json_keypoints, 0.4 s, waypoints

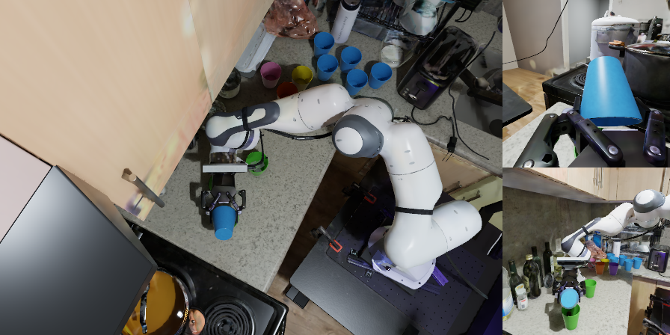R 471 285 148, -63 77 -12, 77 63 2, 77. Camera 285 389 1424, 17 -22 -96, -79 -61 0
{"arm": {"points": [546.3, 192.3, 162.9, 433.8, 254.0, 147.1, 508.5, 315.2, 149.3]}}

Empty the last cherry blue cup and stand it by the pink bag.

{"arm": {"points": [544.2, 193.4, 155.0, 445.5, 266.1, 141.0, 489.4, 302.9, 140.0]}}
